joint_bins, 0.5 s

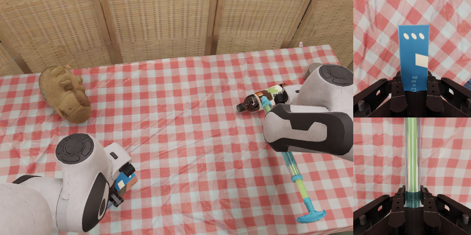R joints -22 3 10 -147 -1 150 -57, 440 -343 118, 0 0 -100, 0 -100 0, 26. L joints -5 -1 -6 -161 1 161 -4, 369 179 82, 1 1 -100, -80 -60 -1, 32. Camera 131 19 891, 49 -7 -87, -13 -99 0

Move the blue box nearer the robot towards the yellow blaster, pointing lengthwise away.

128 128 128 128 128 128 128 0 118 144 128 151 132 120 44 1
